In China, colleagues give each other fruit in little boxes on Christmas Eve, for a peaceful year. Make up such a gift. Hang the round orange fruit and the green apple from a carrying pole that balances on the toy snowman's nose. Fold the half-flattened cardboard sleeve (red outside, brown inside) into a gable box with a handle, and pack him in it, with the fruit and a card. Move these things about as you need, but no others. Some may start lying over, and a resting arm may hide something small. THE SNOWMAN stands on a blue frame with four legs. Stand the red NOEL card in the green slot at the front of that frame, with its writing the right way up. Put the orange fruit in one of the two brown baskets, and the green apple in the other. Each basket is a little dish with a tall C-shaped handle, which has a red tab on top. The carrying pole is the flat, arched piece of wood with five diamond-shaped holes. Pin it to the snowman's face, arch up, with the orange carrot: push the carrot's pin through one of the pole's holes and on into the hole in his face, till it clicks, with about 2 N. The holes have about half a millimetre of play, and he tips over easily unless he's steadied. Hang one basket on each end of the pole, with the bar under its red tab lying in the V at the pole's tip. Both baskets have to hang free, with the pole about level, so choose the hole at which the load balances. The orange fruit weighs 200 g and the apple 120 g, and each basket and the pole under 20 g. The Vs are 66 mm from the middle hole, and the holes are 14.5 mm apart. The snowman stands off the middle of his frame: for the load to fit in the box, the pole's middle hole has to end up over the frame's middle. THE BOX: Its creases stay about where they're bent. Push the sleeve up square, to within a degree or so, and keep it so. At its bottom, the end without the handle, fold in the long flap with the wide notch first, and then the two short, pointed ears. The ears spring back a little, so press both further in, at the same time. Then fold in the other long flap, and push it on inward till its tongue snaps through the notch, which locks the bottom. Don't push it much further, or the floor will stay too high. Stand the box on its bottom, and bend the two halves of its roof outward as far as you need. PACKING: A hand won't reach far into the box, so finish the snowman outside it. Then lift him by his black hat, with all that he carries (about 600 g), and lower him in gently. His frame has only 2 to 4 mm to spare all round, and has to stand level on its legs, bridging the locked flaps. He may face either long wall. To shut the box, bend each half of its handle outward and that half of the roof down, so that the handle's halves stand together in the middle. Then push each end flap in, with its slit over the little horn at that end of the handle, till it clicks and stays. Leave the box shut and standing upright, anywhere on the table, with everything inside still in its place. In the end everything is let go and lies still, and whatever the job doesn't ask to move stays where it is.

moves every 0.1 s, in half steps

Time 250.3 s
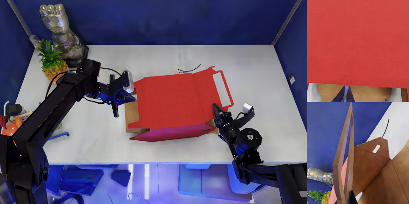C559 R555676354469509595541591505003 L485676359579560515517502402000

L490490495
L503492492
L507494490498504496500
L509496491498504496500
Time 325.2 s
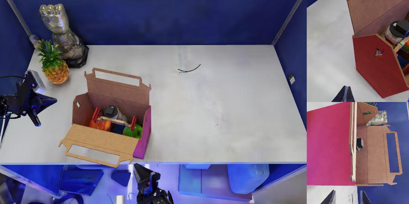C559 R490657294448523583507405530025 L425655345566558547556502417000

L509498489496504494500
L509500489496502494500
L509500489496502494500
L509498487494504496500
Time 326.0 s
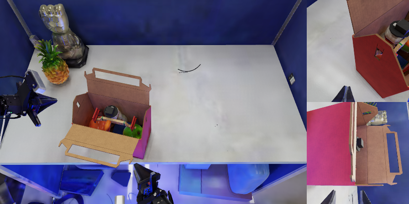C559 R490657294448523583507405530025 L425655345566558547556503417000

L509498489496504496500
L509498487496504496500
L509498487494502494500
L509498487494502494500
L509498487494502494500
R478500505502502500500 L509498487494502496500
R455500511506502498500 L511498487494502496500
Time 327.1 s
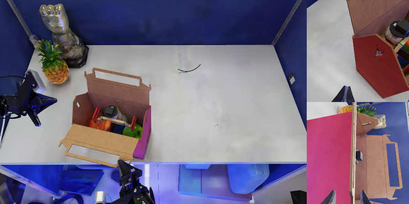C559 R478657297450521584506404528025 L425655346566558547556503417000

R476498506502498500474 L509498487494502496500
R490498503502498500474 L509498487494504496500
R498498502502500500488 L509498487494502496500
L509500489494502494500
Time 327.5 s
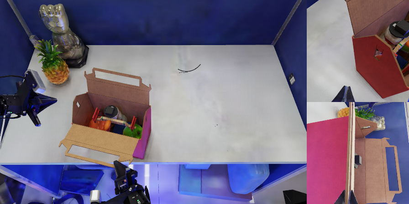C559 R476657298450520584506404527003 L425655345566558547556503417000

L509500489494502496500
L509500489494502496500
L509502489494502496500
L509500489494502496500
R501482508484498503498 L509500489494504496500
R503462516469498508498 L509502487494504496500
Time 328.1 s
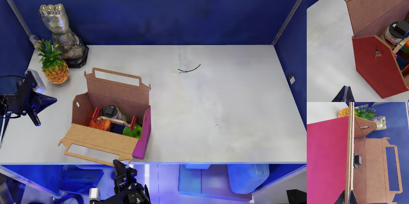C559 R476654299450524583508405531003 L425655346566558547556503417000

R506458522461498509498 L509502487494502496500
R508466523459498509498 L509500487494502496500
R510472527457496509498 L509500487496502496500
R512476531457496509498 L509500487496502496500
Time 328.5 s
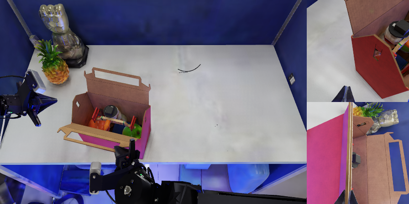C559 R478646305448539576514416553003 L425655345566558547556503417000

R512482533457498509498 L509498489496502496500
R512486533457498509498 L509498489494502496500
R512492537457498509498 L509498487494502496500
R511494539457498509498 L509498487494504496500
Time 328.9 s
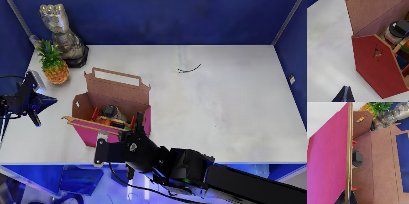C559 R480642314444554563519434573003 L425655346566558547556503417000

R511502539457498509498 L509498487494502496500
R511508539459498509498 L509498487494502496500
R512514537459498509498 L509500489494502496500
R512518535459498509498 L509500489494502496500
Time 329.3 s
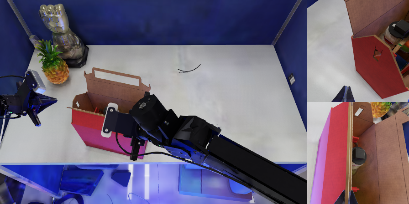C559 R482643323441565548522456587003 L425655345566558547556503417000

R510524533457498509498 L509500487494502496500
R510526531457498511498 L507500486496502496500
R508532525459498511498 L509500489496502496500
R507534520459498509498 L509498489496504496500
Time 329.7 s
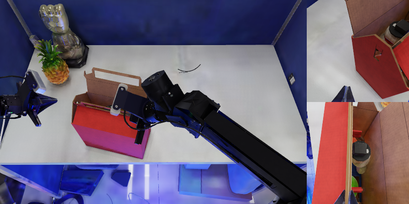C559 R484649331436571530524481595003 L425655346566558547556503417000

R505536516457498509498 L509498487494504496500
R505538512459498509498 L509498487494502494500
R504526504474498506498 L509500487494502494500
R500508496488500503498 L509500489494502496500
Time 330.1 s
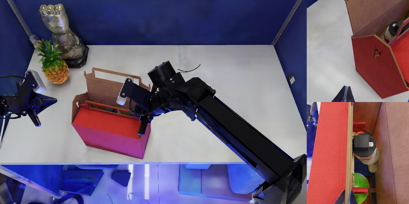C559 R485655334432572515524502597003 L425655345566558547556503417000

R502498494496500500516 L509498489494502496500
R502498494498500500516 L509498489494502496500
R502498494498500500511 L509498487494502496500
R502500494 L509500487494504496500
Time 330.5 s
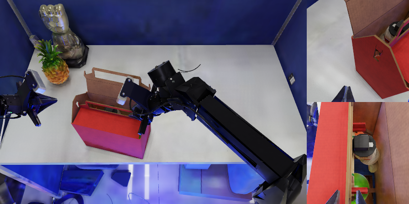C559 R485654334432572515524502597017 L425655345566558547556503417000

R502500494 L509500487494504496500
R502500494 L509500489494502496500
R502498494 L509500489496502496500
R523488490 L509500489496502496500
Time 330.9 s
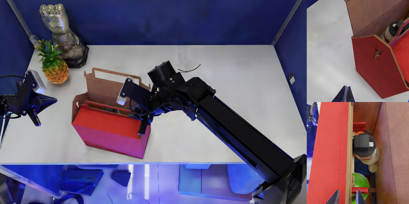C559 R485655334432572515524502597017 L425655346566558547556503417000

R543478485 L509500487494502496500
R555470482 L509498487494502496500
R554470480 L509498487494502496500
R549468489498496500508 L509498487494502496500
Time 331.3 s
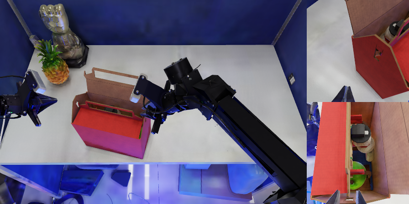C559 R494650333432572517526502597017 L425655346566558547556503417000

R544462499498496498508 L509498487494502496500
R530442530500496494540 L507496490
R518430557503496492540 L504496494
R512466535499496492540 L504496496
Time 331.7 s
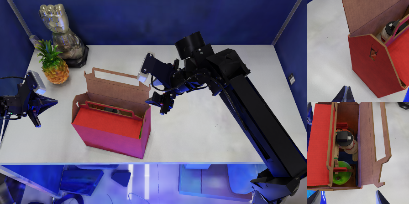C559 R500637342434573519526497597062 L425655344567559545556500417000

R508500501494496494532 L504496496
R501506486494496498520 L504496496
R499502492496498500507 L502498498
R499500492
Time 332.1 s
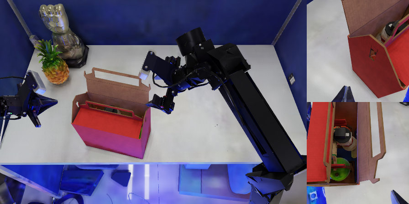C559 R501637342435574518525498597088 L426655344567559545556500417000

R499500492 L502498498
R499502492
R499502492
R499502492
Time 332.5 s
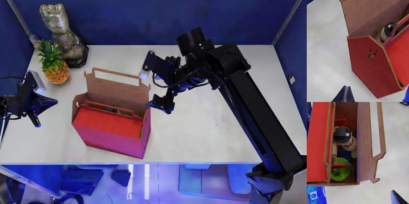C559 R501637342435574518525498597088 L426655344568558545556500417000

R498502494
R498502494
R498500494
R498500494
R498500494
R486508499
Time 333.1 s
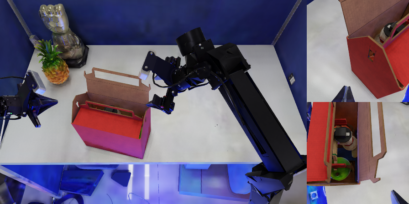C559 R501637342436574518525499597088 L426655344568558545556500417000

R472516504
R463522508
R465522510
R465520510
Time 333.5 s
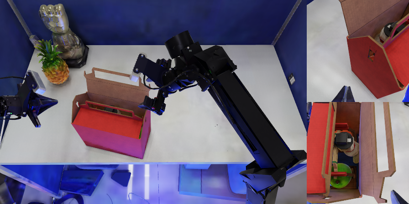C559 R494641343435574516524499597088 L426655344568558545556500417000

R465522510
R465522510
R465520510
R465520510
